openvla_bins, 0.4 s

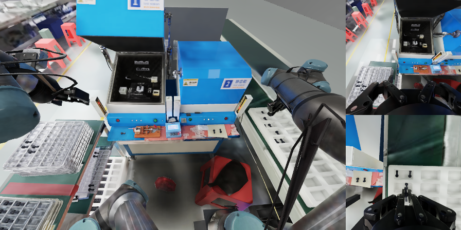R 594 -9 782, -3 66 75, 99 -6 9, 13. L -345 -43 457, -5 19 98, 100 -3 6, 88. Camera 750, 2 -65 -76

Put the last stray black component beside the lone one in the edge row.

127 128 128 128 128 128 1 128 128 128 128 128 128 255
